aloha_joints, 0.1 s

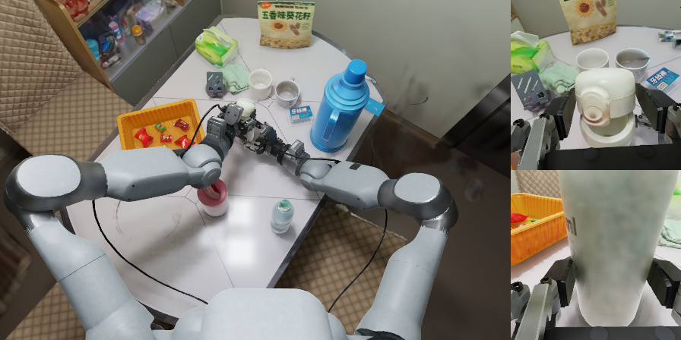R joints -158 -63 79 76 95 33 0, 653 67 60, 62 75 -23, 77 -64 0, 61. L joints -49 -57 105 -105 -118 -13 -32, 659 57 164, 81 -31 -50, -36 -93 -1, 59. Camera 76 17 1147, 37 0 -93, 3 -100 1
[-0.857, -0.998, 1.828, -1.824, -2.057, -0.226, -0.556, 0.59, -2.766, -1.106, 1.377, 1.331, 1.655, 0.567, -0.007, 0.61]

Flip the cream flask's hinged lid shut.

[-0.851, -0.994, 1.836, -1.836, -2.035, -0.255, -0.566, 0.56, -2.766, -1.106, 1.377, 1.331, 1.655, 0.568, -0.008, 0.52]
